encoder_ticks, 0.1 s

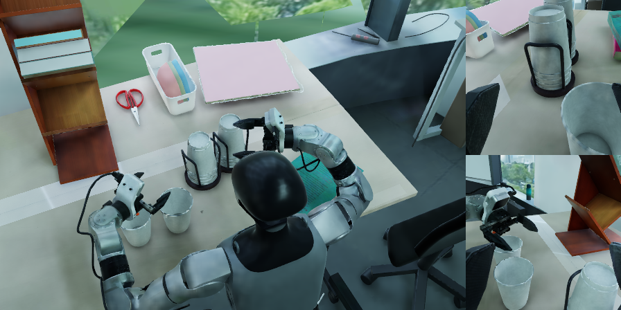R joints -38 -52 -9 -27 68 46 35, 281 -48 280, 38 93 -1, 92 -38 7, 83. L joints -16 57 10 -4 -42 18 -60, 312 160 168, 52 -83 -20, -85 -51 -11, 84. Camera -391 246 1117, 58 -25 -77, -38 -92 1
1618,1461,1941,1739,2816,2571,2449,83,1867,2696,2166,2001,1567,2250,1365,84

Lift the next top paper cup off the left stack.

1630,1447,1928,1742,2814,2567,2476,84,1751,2669,2070,2057,1587,2282,1363,84
